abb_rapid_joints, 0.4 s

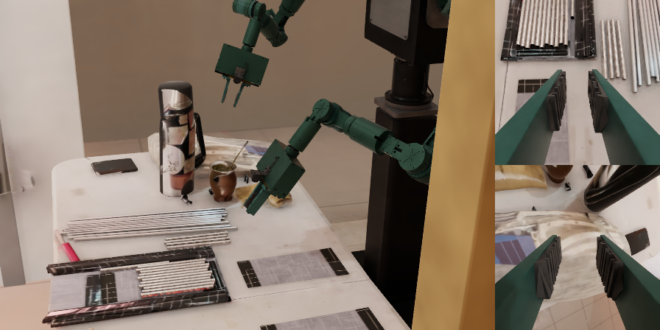R joints -78 54 79 -127 38 97 -30, 416 -292 235, 39 23 -89, 91 -26 33, 33. L joints 58 75 -31 -89 -1 80 -71, 482 245 141, 59 -2 -81, -3 -100 0, 21. Camera 853 1692 915, -22 -89 -41, -97 24 0
T_ROB_R: MoveAbsJ [-77.9,54.2,79.5,-126.5,38.2,97.3,-30.3], vmax, fine, tool0;
T_ROB_R: g_MoveTo 32.5;
T_ROB_L: MoveAbsJ [57.9,75.1,-31.0,-89.0,-1.3,80.4,-71.3], vmax, fine, tool0;
T_ROB_L: g_MoveTo 20.9;

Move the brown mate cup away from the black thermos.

T_ROB_R: MoveAbsJ [-73.2,55.4,69.9,-120.1,38.1,89.6,-48.8], vmax, fine, tool0;
T_ROB_R: g_MoveTo 32.4;
T_ROB_L: MoveAbsJ [71.3,64.1,-36.3,-106.4,8.0,80.9,-71.9], vmax, fine, tool0;
T_ROB_L: g_MoveTo 21.0;
